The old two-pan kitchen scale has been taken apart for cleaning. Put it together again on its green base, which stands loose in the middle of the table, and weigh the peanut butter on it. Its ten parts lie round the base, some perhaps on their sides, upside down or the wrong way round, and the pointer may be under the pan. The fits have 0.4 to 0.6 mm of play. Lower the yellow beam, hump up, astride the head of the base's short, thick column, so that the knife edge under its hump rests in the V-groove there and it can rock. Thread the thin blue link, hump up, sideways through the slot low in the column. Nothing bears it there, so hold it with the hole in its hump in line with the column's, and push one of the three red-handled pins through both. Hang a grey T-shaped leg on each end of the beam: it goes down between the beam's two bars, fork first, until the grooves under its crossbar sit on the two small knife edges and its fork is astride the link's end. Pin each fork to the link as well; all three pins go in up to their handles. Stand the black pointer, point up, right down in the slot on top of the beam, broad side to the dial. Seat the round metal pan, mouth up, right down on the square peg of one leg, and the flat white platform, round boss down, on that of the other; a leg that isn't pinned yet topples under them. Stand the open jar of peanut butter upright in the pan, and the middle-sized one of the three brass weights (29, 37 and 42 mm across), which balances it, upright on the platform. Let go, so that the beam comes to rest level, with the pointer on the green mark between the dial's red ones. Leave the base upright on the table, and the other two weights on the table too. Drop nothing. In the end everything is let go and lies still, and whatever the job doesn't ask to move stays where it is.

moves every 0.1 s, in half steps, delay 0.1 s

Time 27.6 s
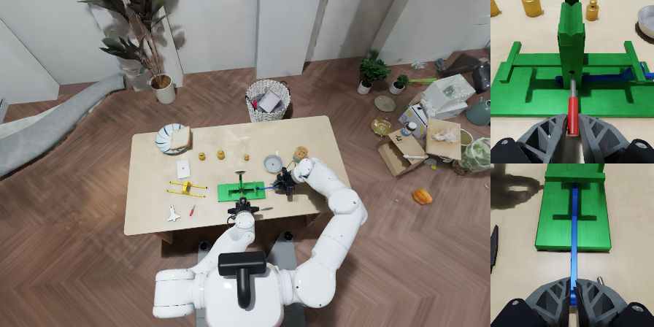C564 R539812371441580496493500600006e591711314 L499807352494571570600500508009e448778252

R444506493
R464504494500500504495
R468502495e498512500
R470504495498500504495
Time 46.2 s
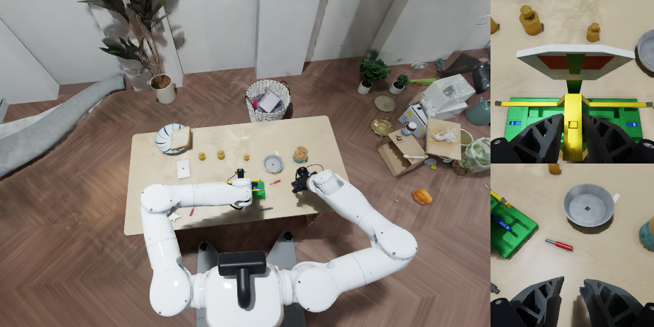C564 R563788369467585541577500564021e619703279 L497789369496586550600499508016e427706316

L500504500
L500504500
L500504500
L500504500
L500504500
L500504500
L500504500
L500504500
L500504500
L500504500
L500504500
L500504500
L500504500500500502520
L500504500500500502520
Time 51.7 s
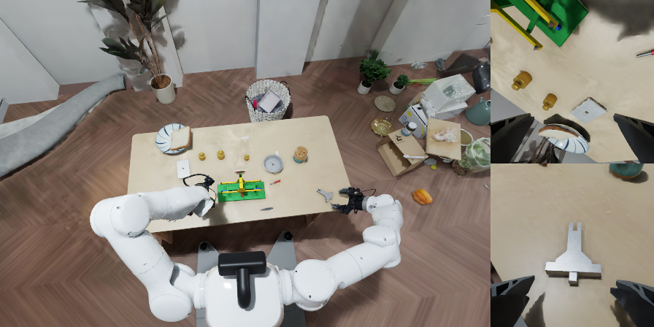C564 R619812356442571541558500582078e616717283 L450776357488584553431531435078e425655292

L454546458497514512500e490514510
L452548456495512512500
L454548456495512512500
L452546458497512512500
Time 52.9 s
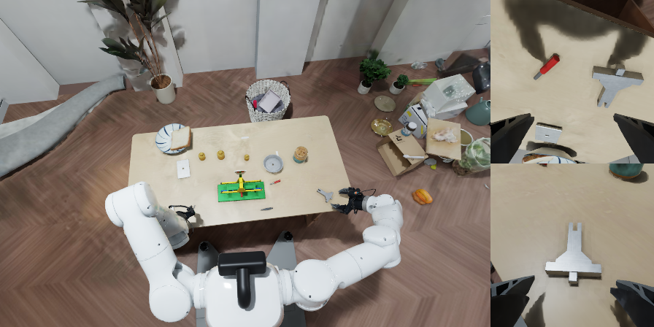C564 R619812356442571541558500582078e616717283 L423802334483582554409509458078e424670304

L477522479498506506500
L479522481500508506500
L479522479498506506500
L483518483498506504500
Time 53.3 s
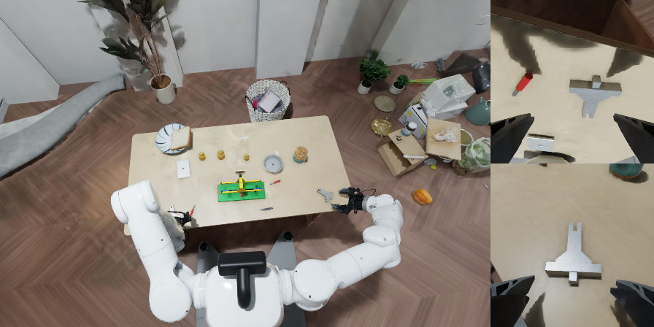C564 R619812356442571541558500582078e616717283 L418807330482582554407504463078e424675308

L486514489500506504500
L486510489
L490510490498502502500
L490510492498504502500
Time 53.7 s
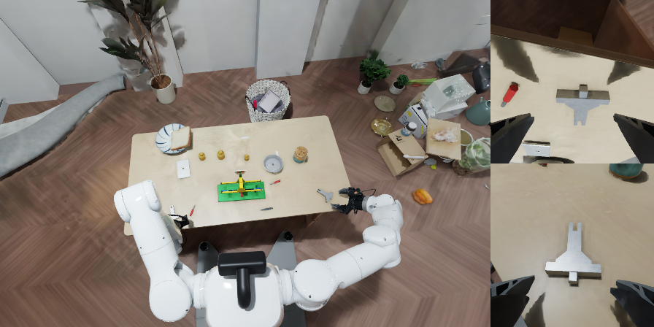C564 R619812356442571541558500582078e616717283 L416809328482582554406502465078e424679309

L490510492
L490508492500502504500
L494504494
hold
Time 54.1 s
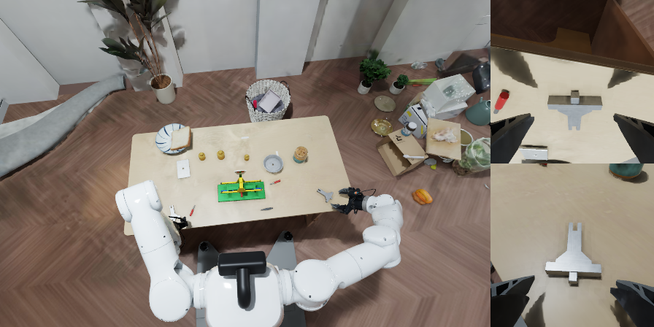C564 R619812356442571541558500582078e616717283 L414811326481582554406500467078e424681310

hold
hold
R490510508 L496512508
R481520513 L493524514
R479522511500502500500 L495526514
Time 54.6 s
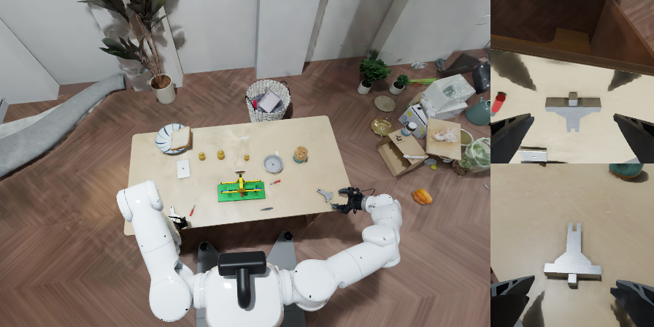C564 R618813357442571541558500582078e616717284 L413813327481582554405500467078e424682311

R488518507 L496522510
R492510502 L498512504
R494510504 L498510504
R494510504 L498510506
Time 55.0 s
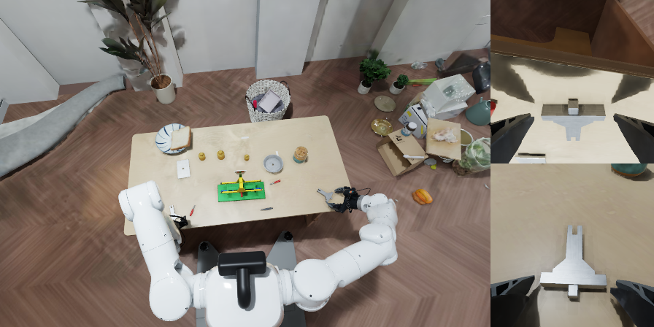C564 R616816359443571541559500581078e615719286 L413816329481582555405500468078e424686312

R492512506 L496512508
R492512506 L498512506
R492512506 L498514506
R496508504 L498510504
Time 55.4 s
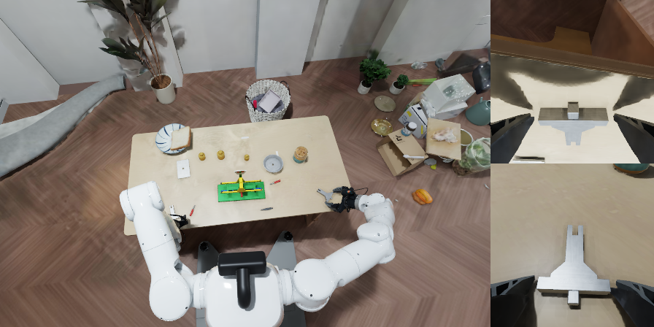C564 R614818360443571541559500581078e614720287 L412818331481582555405500468078e423688312

R498504502500500500460 L498504502500500498460
R500500502500500500460 L500502500500500498460
R500500500500500500460 L500500498500500500460
R500500500500500500460 L500500498498500500460
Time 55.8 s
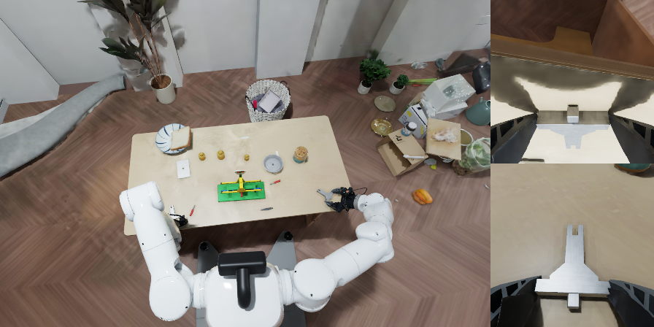C564 R613819361443571541559500581065e613721288 L412819331482582555405500468065e423688312

R500500500500500500460 L500502498498500500460
L500502500
hold
hold
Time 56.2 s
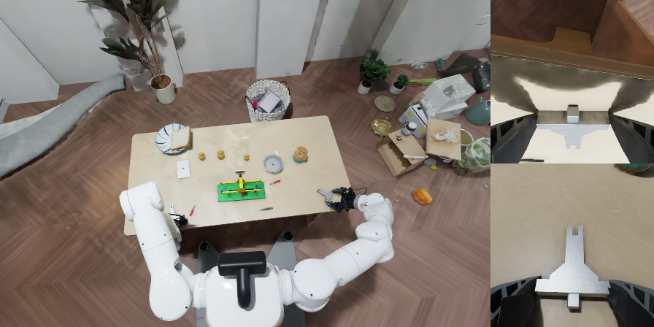C564 R613819361443571541558500581065e614720287 L412819331482582554405500468065e423687312

hold
R490472502502496500490 L502474504496496494490
R478444503502492498490 L504448508493490488490
R455444512506486498490 L503448518493486484490
R435458515510480498490 L503466522491486482490
R429472511508478498490 L503476524491486482490
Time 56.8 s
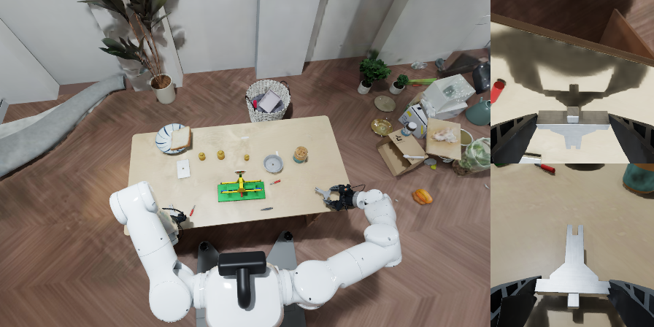C564 R607811361441571538551497586065e616714284 L413813332486588546408507461065e422677307

R434474509506478496490 L503478526493486484490
R432474509506478496490 L503480524493486482490
R431474511508478496490 L503482524493486482490
R434474509508478496490 L503480526491486484490
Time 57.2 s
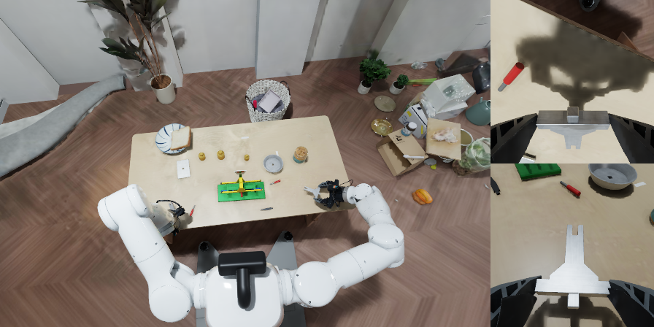C564 R593807362437572531537492593065e617710283 L415810335494593538414515451065e419670302

R429474511508478496490 L505482524491486482490
R429474511508478496490 L505480526493486482490
R429474511506476496490e496502508 L505482524491486482490
R429474511506476496490e496504510 L507482524491486482490
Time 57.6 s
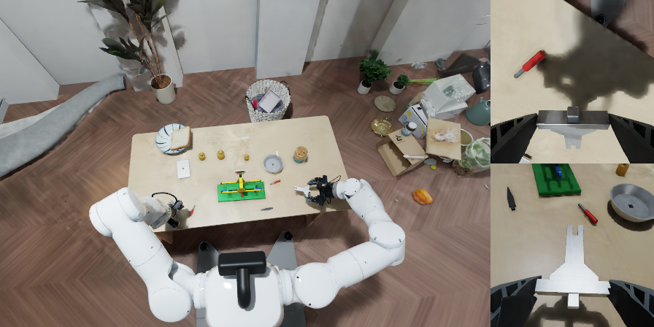C564 R580803364436573524521486597065e616708285 L416807338504596529423521440065e416667298

R428476509508478498490 L507482524491486484490
R458488502528460491490 L513480527489484479490
R488494503551442486490 L521478531487482475490
R500498500557438485490 L524476535485480473490
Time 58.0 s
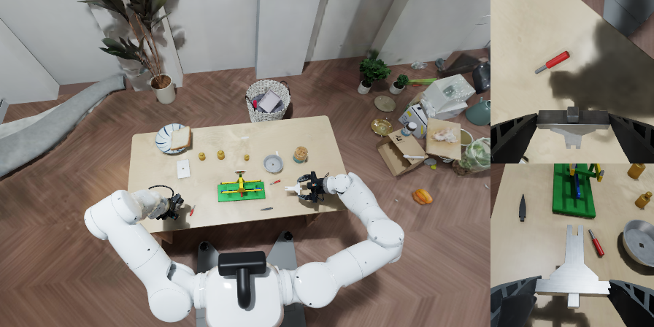C564 R569799365434573519494469595065e616709286 L419804341516597520434526430065e414667296

R500500498555438485490 L530478533485480473490
R498500498555438485490 L536478534485480473490
R498498500557438485490 L541480530483480473490
R498498498555438485490 L545480532485480473490
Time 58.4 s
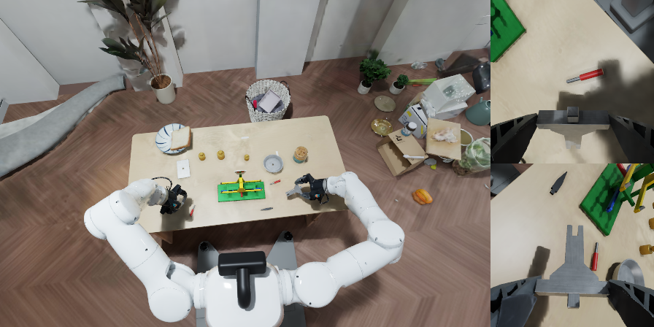C564 R570799365435573519449439560065e616709286 L426799346533594511451527417065e412670297

R498500498557436485490 L549480532485480473490
R498500496559432485490 L555478531483480473490
R498500496563428483490 L559480531483482473490
R500500496565426483490 L565480531485482473490e488532507
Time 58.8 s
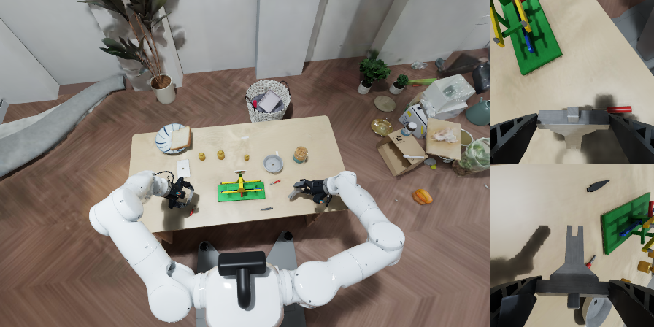C564 R569799366435573520427432508065e616711284 L437795352551586506471524407065e412675300

R498498494565424483490 L565482529485482475490e482534505
R498500492541452488490 L541486520491488484490
R500500498532462491490 L543486520491490484490
R500500500547448486490 L557482525487484477490
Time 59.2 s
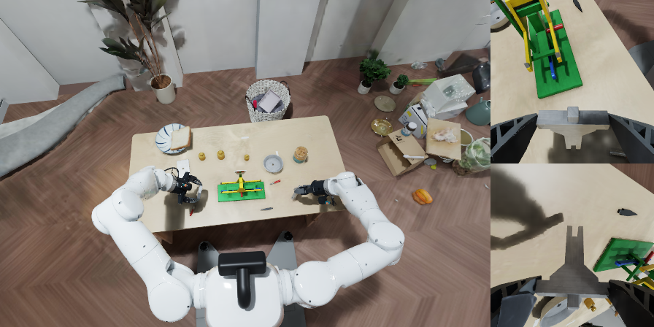C564 R569799365434572519431450447065e616711285 L450791357564577504486516402065e410681302

R502500500533464489490e500508496 L543488520491488484490
R498498500532464491490e500508496 L543488518491488484490
R500500500547450488490 L557484525487482477490
R502502498532464491490 L543488518491488484490
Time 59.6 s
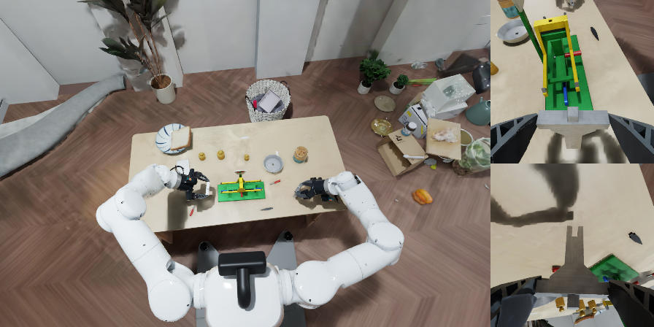C564 R569799365434573519447473419065e616712285 L459788361573568505497510401065e410685304

R472492501514478497490 L537494514491490488490e492526504
R444484505508478498490 L547494520489488483490e494532506
R434478507508478502490 L549494518491488482490
R436476509508478502490 L534512512494494492490
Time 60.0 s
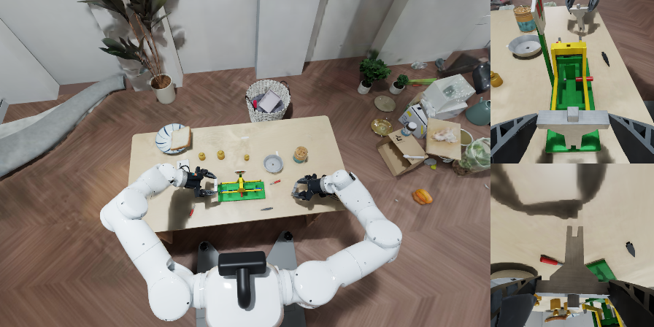C564 R563797366433572515463485408065e615712287 L469787364580559507507502400065e410690305

R434478507508476500490 L524528505
R436476507508478500490 L520528505
R436476507508478500490 L510514502
R432476507510476500490 L504502504
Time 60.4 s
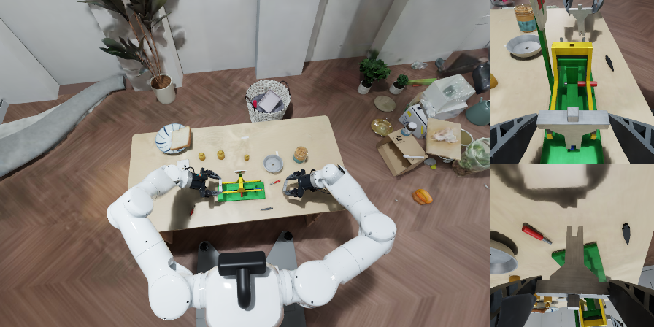C564 R550793367430571508478490403065e612711293 L473792365581558506508500400065e412694307

R436478507508478502490 L502496504
R438478507508478502490 L502496504
R438478509508478500490 L502496504
R440478509508480500490 L502496504
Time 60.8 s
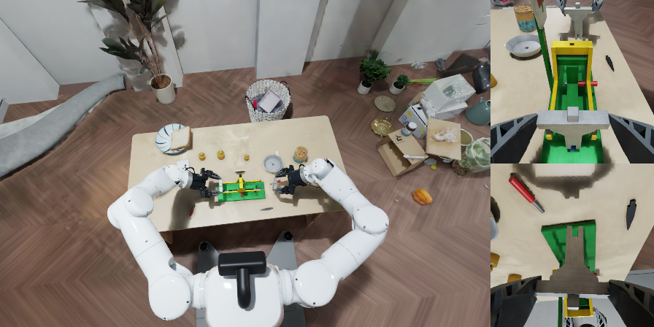C564 R537789368429570501493495400065e607711299 L473792365581558506508500400065e412695308

R448488508508484500490
R458498506506488500490
R464500504504490500490
R472502503502492500490
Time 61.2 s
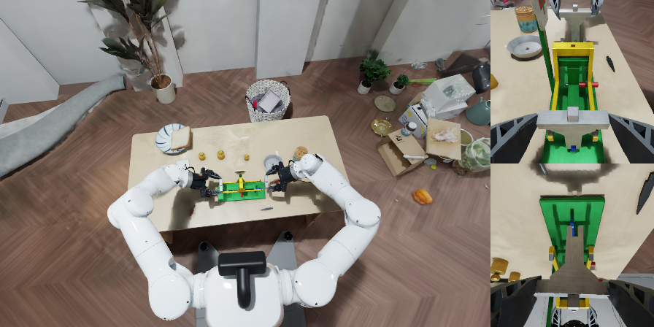C564 R527787369429570496504499400065e602711304 L474791365581558507508500400065e412695308

R484502501502494500490e492512508
R492508502e496514502
R492512502
R492514500
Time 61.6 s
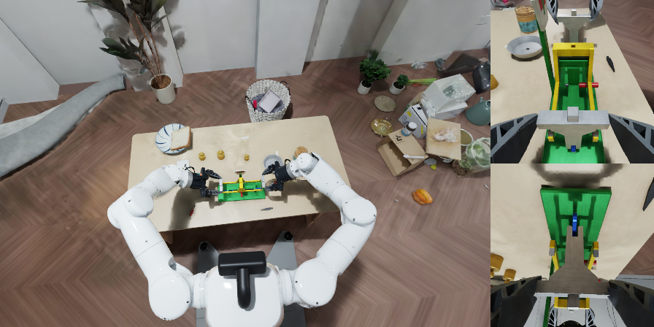C564 R524788369429570495507500400065e600713306 L474791365581558507508500400065e412695308

R492512500
R494514500
R494514500
R496508500
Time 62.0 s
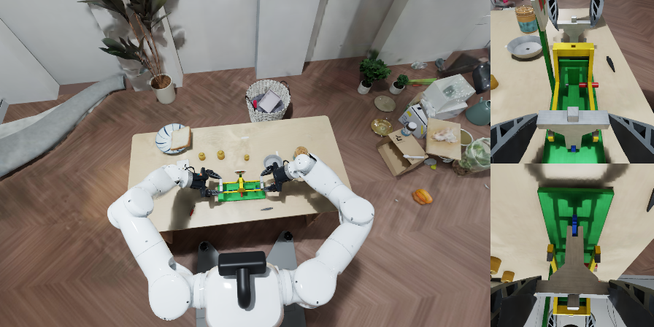C564 R522791369429570495507500400065e599714307 L474791365581558507508500400065e412694308

R500504500
hold
hold
R500506500500500498507 L500506500500500498507
R500512500 L498510500
